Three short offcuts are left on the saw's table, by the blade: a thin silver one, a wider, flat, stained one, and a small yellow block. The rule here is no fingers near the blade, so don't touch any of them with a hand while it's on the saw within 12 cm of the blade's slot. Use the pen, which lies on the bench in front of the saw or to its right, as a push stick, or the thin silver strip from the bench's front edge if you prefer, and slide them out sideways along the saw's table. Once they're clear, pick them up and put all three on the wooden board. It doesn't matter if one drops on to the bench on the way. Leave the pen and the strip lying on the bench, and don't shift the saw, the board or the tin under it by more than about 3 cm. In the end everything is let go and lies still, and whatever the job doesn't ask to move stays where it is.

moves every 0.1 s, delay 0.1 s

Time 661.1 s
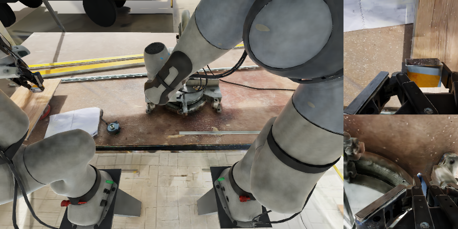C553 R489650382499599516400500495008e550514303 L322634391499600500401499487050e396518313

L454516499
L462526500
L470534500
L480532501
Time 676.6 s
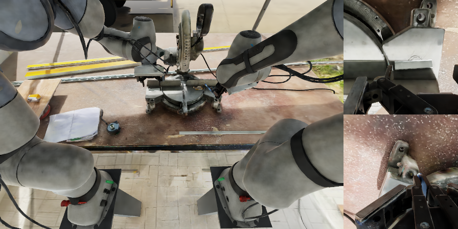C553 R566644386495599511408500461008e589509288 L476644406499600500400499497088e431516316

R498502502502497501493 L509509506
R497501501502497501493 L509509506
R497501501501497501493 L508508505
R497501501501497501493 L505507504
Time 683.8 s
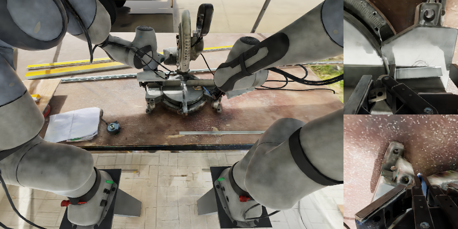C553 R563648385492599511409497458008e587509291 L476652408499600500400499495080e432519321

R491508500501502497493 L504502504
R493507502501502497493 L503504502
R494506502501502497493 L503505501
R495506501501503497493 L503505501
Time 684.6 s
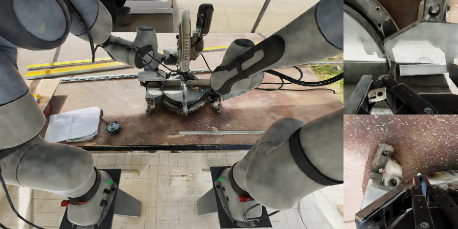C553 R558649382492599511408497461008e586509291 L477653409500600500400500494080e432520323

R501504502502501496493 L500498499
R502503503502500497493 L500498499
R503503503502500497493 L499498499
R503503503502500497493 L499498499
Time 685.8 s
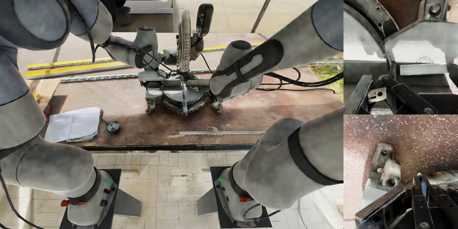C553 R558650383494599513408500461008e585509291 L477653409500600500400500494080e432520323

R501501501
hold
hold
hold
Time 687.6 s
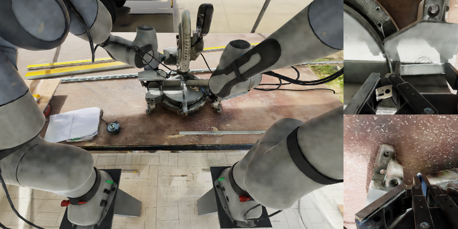C553 R558650384496599512405500468008e583509292 L477652409500600500400500494066e432520322

R485502505500503500493 L500500500500500500460
R483502503 L500488499
R483502502 L500475497
R483501502 L493464494
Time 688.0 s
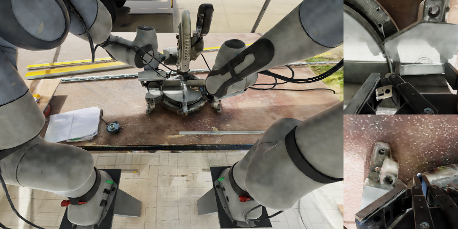C553 R555650384498599512405501470008e581509294 L477651409500600499400500493066e432519321

R483501501 L485457493
R483501501 L472462492
R482501501 L462470490
R483500501 L458479490
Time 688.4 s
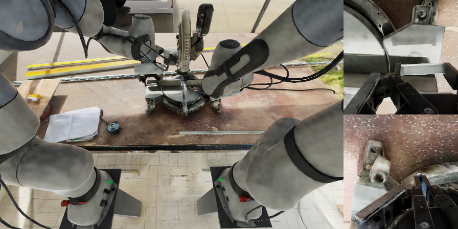C553 R551650384498599512405501470008e579509295 L472640407500600500400500493066e430515314

R484500502 L459485490
R486500502 L466489492
R488500502 L473491494
R489500502 L478492495
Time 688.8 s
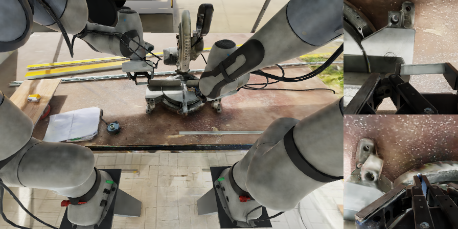C553 R547650384498599512405502470008e578509295 L461636405500600499400500493066e427512307

R490500502 L482492497
R491500502 L484492498
R491500502 L486492498
R492500502 L487493499
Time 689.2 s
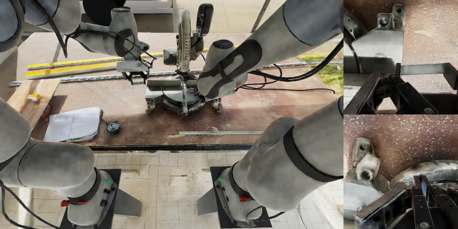C553 R546650384498599512405502470008e577509296 L458635404500600499400500493066e426512305

R490499501 L490494499
R488499501 L493495500
R487499501 L496496500
R490499501 L497496501
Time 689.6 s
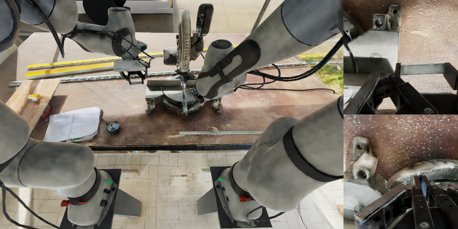C553 R544650384498599512405502470008e577509296 L456635403500600500400500493066e426511304

R493499502 L497497501
R495500502 L497496501
R496500502 L497497501
R496500501 L498497501
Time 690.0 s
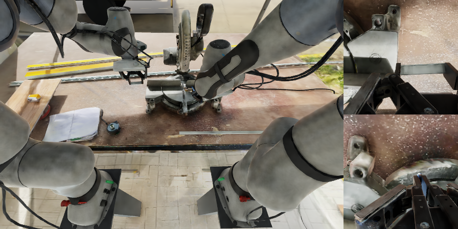C553 R543650384498599513405502470008e576509296 L455634403500600500400500494066e426511303

R496499501
R496499501
R497500501 L502501500
L502501500
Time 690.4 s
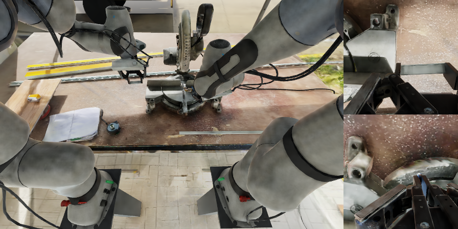C553 R542650384497599512404500472008e576509296 L454633404500600500400500494066e426511303

L502501500
hold
hold
hold
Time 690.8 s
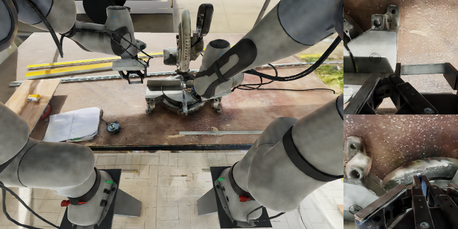C553 R542650384497599512404500471008e576509296 L455633403500600500400500494066e426511303

hold
hold
hold
hold
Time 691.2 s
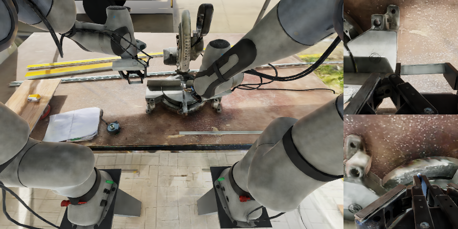C553 R542650384496599513404500471008e576509296 L455633403500600500400500494066e426511303

R498500500500501500493 L487501498
R494500499500502500493 L475501496
R491500499500503500493 L461501493
R488500499499504500493 L453500491
R487500499499505500493 L451498490
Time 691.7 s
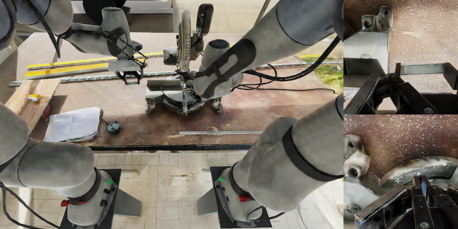C553 R541650384496599513404500471008e576509296 L448635403500600498400499494066e425511302

R486500499499506500493 L450497490502500500490
R486500499499506499493 L451497490
R486500499499506499493 L454497491503500500490
R486500499499506499493 L454498491503500499490
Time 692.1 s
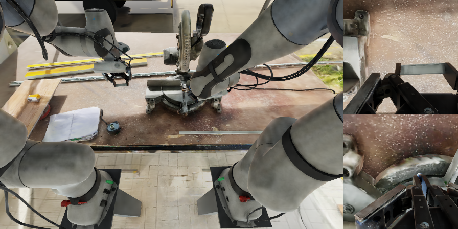C553 R537650384496599512404500473008e574509297 L433635400500600497400499493066e423510299

R487500498499506499493 L454498492503500499490
R487500498499506499493 L453499492503500500490
R487500498499506499493 L451499492503500500490
R487500498499506499493 L453499493503500500490
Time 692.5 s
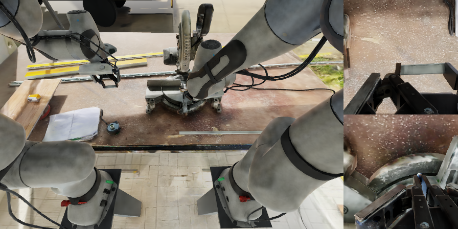C553 R533650384497599513403500476008e572509298 L418635396501600497400500492066e420509296

R487500499499506500493 L453498493
R487500499498506500493 L453498493503500501490
R487500499499506499493 L454498493503500501490
R487499499499506499493 L453498493503500501490
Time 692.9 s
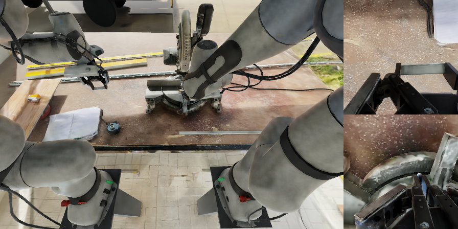C553 R530650384496599513402499479008e570509298 L404636394501600498400501491066e418509295

R487499498499506499493 L451498492
R488499498499506499493 L452498493
R488499498498506499493 L451499492
R488499498498506499493 L451499493
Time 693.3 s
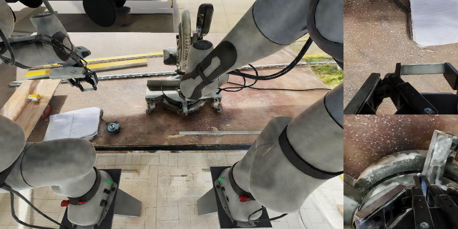C553 R526650384497599513402499482008e568509299 L390636391502600498401502490066e416509294

R488500498498506499493 L451499494
R487500498499506499493 L451500495502500502490
R487500498499505499493 L450500496
R487499498499505499493 L448500497
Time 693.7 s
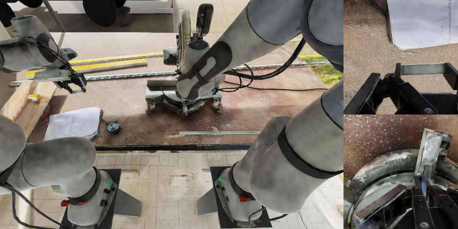C553 R523650384497599513401499484008e567509299 L379636388502600499401502489066e414509293

R487499498499505499493 L446501499
R488498498499505499493 L446502500
R491498498498504499493 L445504501
R493498498498504499493 L444506502500500502490
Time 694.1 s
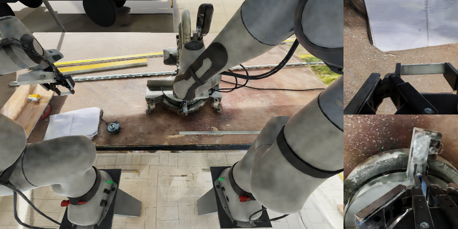C553 R519650384497599513401499485008e565510300 L364634384502600501401502489066e412509294

R495498499498504499493 L445506502
R497498499499504499493 L444506502
R498498498499504499493 L444506502
R498498497499503499493 L445506501
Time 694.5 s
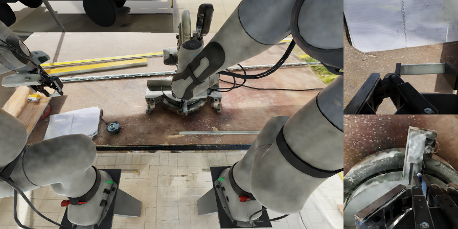C553 R519650384497599513401499486008e564510300 L349635382501600501401501488066e408510297

R499498497499503499493 L445506500
R499498498499503499493 L444506499498500501490
R499498498499502499493 L445506499
L445505499
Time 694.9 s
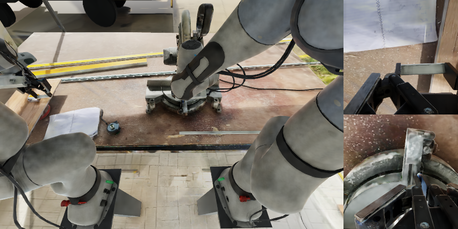C553 R518650384498599512401499488008e564510300 L335635380500600501401500487066e404512301

L445506499
L445507499499500500490
L444509498
L446516498
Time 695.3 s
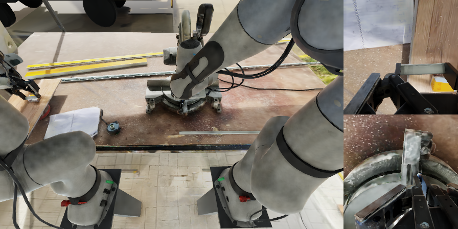C553 R518650383498599512401499489008e564510300 L322635378500600502401500487066e400514306

L447521497
L456532499
L464540501
L474539504
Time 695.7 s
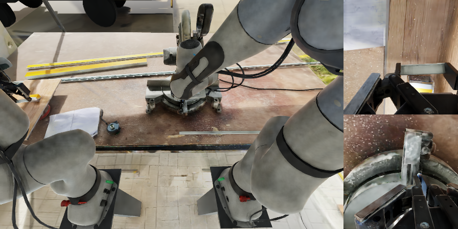C553 R518650383498599512401500488008e564510300 L311641375501600501401501486066e394518311

L480534506
L485528507
L487523507
L488516507
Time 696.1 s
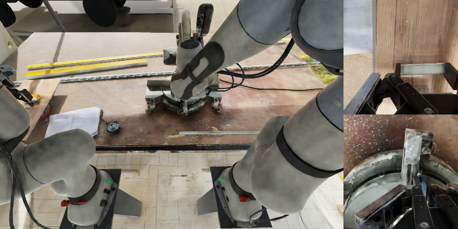C553 R518650384498599512401500488008e564510300 L309649375501600500401501486066e391522316

L489511506
L489508506500501501516
L489507506501501501516
L489507505501501501516
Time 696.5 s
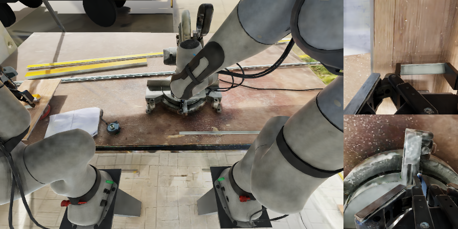C553 R518650384498599512401500488008e564510300 L308650375501600500401501486069e390523317

L490508505500501501513
L491507504
L493506503
L496504502
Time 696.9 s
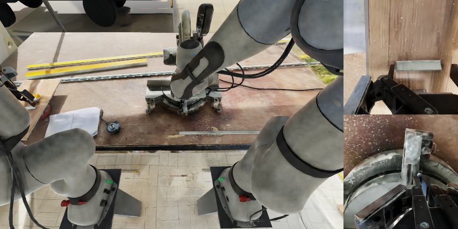C553 R518650384498599512401500488008e564510300 L306652376501600500401501487082e389524318

L498501501
hold
L501497499
L501497498
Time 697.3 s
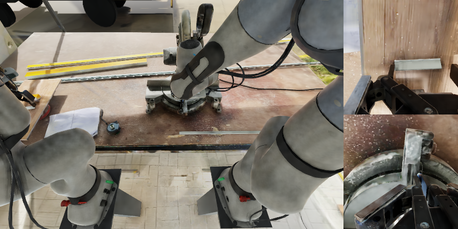C553 R518650384498599512401500488008e564510300 L305653377500600500401500487082e388525319

L502488498
L502478498
L502471498
L504467495
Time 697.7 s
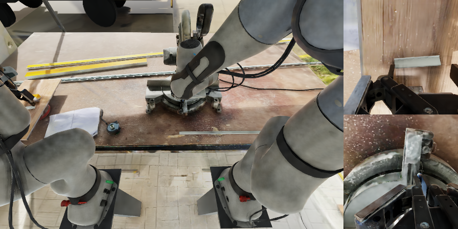C553 R518649384498599512401500489008e564510300 L305650378499600501401500487082e388524318

L505468493
L505475491
L505480490
L505484490
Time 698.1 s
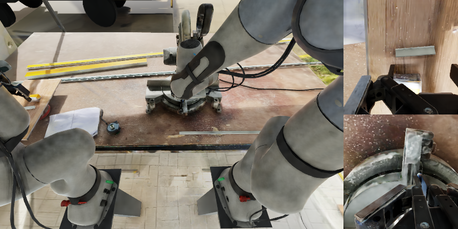C553 R518649384498599512401500489008e564510300 L305643379500600503401500487082e390522316

L504485490497500500500
L504484490497499500500
L504483490497499500500
L504483490497499500500
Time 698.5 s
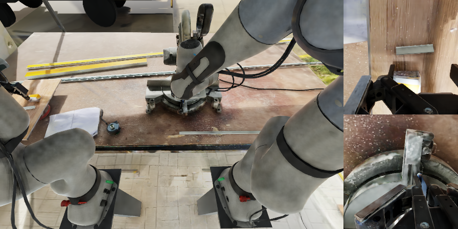C553 R518650383498599512401500489008e564510300 L305641379500600503401500488082e391521314

L504485490496499500500
L505489490496499500500
L505492490496499500500
L504493491496499500500
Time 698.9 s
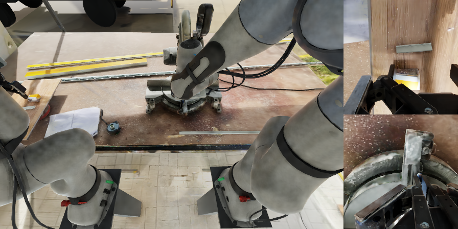C553 R518649383498599512401500489008e564510300 L305639379500600503401501488082e391521313

L504494491496499500500
L504494491497499500500
L504494493
L504495495
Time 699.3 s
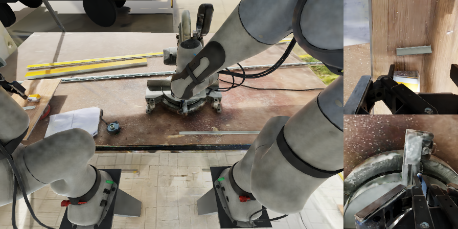C553 R518649383498599512401500489008e564510300 L305638377500600501401500487082e391520313

L504497497
L504500498
L503502499
L502503498
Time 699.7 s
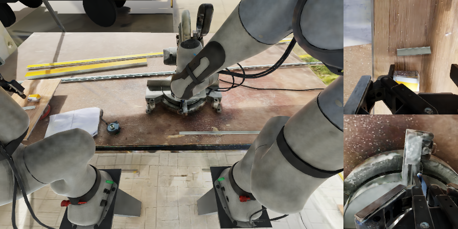C553 R518649383498599512401500489008e564510300 L306637377500600500401500487082e392520312

L501502499
hold
hold
hold
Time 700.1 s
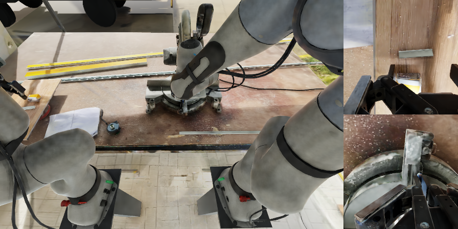C553 R518649383498599512401500489008e564510300 L306637376501600500401501487082e392520312

hold
hold
hold
hold
hold
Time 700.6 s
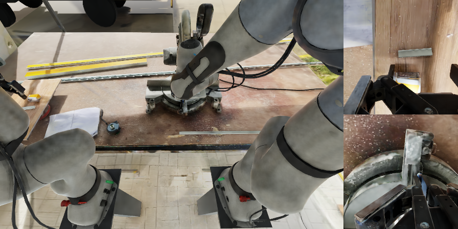C553 R518649383498599512401500489008e564510300 L306637376500600500401500487082e393519312

hold
R499501495500501500493 L513500503
R497501489500502499493 L526500506
R494501489500503500493 L539499509
R489501489500504500493 L547498510
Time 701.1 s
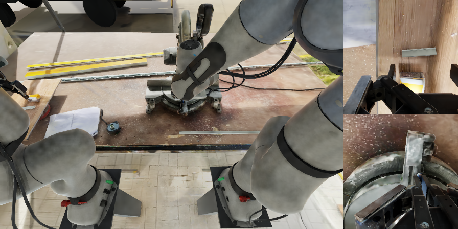C553 R519650382499599512401501489008e564510300 L310638378500600500401500487082e394518311

R485501492500504501493 L550497510500501500500
R483501494500504500493 L550496508
R482501496501503500493 L549496507
R482502498501503500493 L548496507
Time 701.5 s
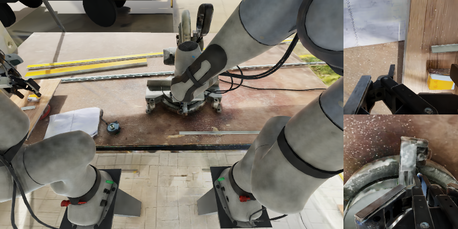C553 R516650380499599512400500492008e565510299 L325637381501600500401501489082e400515308

R482502499501503500493 L548497507
R482503501501504500493 L547497507500501500500
R482503502501504499493 L547497507
R481504503500504499493 L546496508
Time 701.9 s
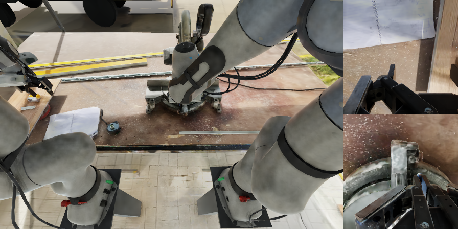C553 R513650379498599513400499494008e564510299 L340637384501600500401501490082e405513304

R481505504500503499493 L546496508
R480505505500503498493 L546496508
R480507505500503498493 L545496508501500501500
R479507505500502498493 L545496508
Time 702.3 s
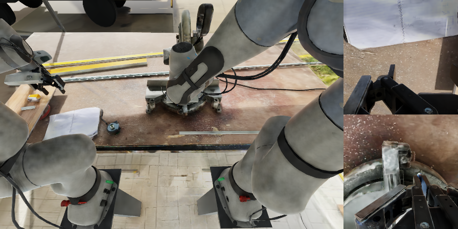C553 R510649379497599514400498495008e563510299 L355637387501600500400501490082e408511301

R479508505500502498493 L545495509
R479508505500502498493 L545495509500500501500
R478509504499503498493 L545495509
R478509504499503498493 L544495509500501501500
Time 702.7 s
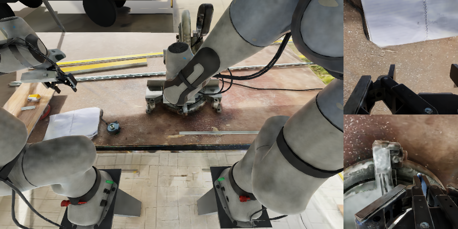C553 R506649379498599515400498495008e561510299 L369637390501600500400501491082e412510298

R478509504499503498493 L544496509
R478509503499503498493 L544496509
R477509503499503498493 L543496510
R477509503499503498493 L543496510
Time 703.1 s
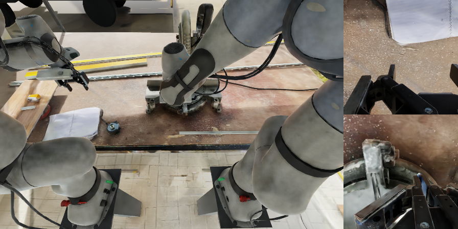C553 R503649380498599515400499495008e559510300 L384636393501600499400501492082e415509296

R477509503498502498493 L543495510501500500500
R478509502498502498493 L544495510
R478509502498503498493 L544495510
R477509501498503499493 L545496511500500500500
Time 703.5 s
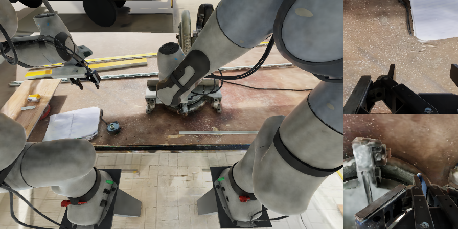C553 R499649380498599516400499494008e557511300 L398636395500600500400500493082e417509296

R477509500498504499493 L545496511
R477510500497504499493 L545496512
R476510500497504499493 L545496512
R476510500497503498493 L545496514500500500500
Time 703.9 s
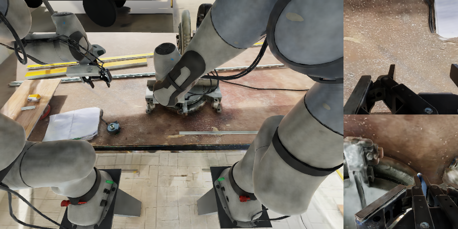C553 R496649380498599516400499495008e555511301 L412636397500600500400500494082e419509296

R480510500498503498493 L531495512
R481509500497503498493 L528495514
R482509499497503499493 L524496514
R482508499497503499493 L524497514
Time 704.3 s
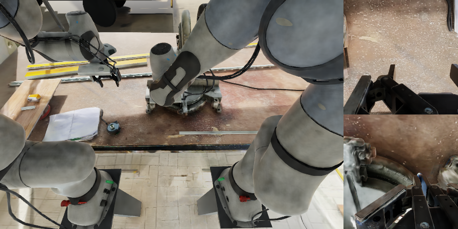C553 R493649380499599517400499495008e553512301 L422635398500600500400500495082e421509296

R483508499497503499493 L520498513
R484509499497503499493 L518499513
R484509499497503499493 L515500513
R484509498497503499493 L514500513
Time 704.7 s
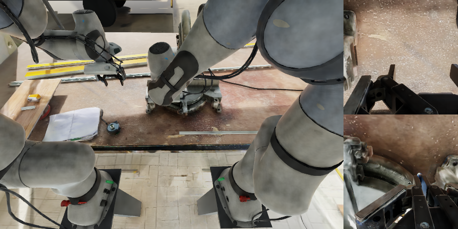C553 R492648381498599517400499495008e553512301 L427634399500600501400500495082e422509296

R484509498497503499493 L513501513
R485509498497503499493 L513502513
R485510498497503499493 L512502513
R485510498497503499493 L512502514
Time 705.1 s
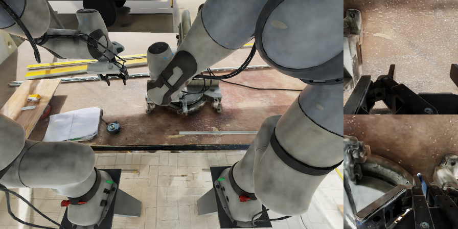C553 R491648381498599517400499495008e552512301 L431634400500600502400500495082e422509296

R485510498497503499493 L511503513498500500500
R486510498497503499493 L508503512
R487510498497504499493 L505503512
R487510498497504499493 L503503511
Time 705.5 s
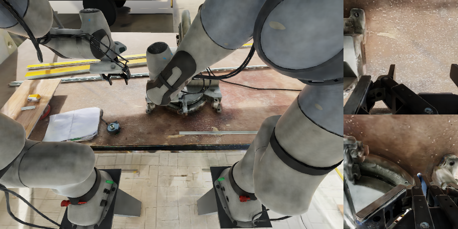C553 R490648381498599517400499495008e552512301 L433634400500600502400500496082e422509297

R487509497497503499493 L502502511
R488509498498502499493 L502502510
R492507500 L502502507
R497504501 L500501504
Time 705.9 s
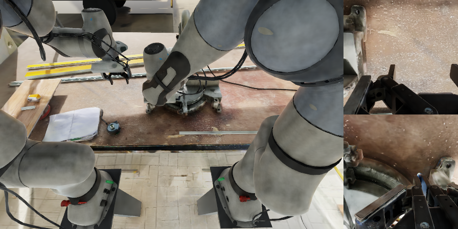C553 R487650380499599515400500497008e549513302 L434635403500600501400500495082e422510299

hold
R502498500 L498498499
R503498499 L498498498
R503498499 L498498498
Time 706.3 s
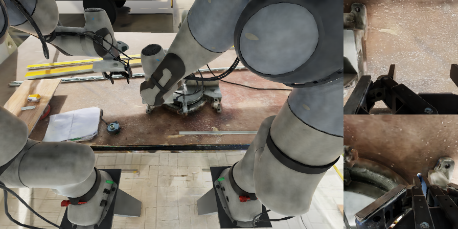C553 R486651381500599515400500497008e547514303 L434635404500600500400500495082e422510301

R503498499 L499498497
R503498499 L499498497
R503498499 L500498497
R503498499 L500498497
